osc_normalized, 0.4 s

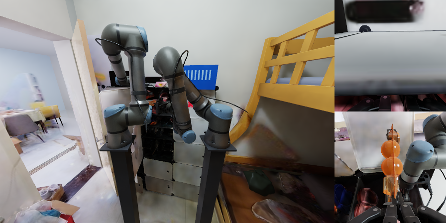R 279 107 190, 74 68 1, 4 -5 100, 3. L 641 213 228, 97 -20 -16, -20 -98 0, 16. Camera -562 6 387, 95 0 -30, 0 -100 0

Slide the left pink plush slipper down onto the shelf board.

[0.000, 0.000, 0.000, 0.000, 0.000, 0.000, 1.00, 0.017, -0.003, -0.042, 0.004, -0.025, 0.044, 0.65]
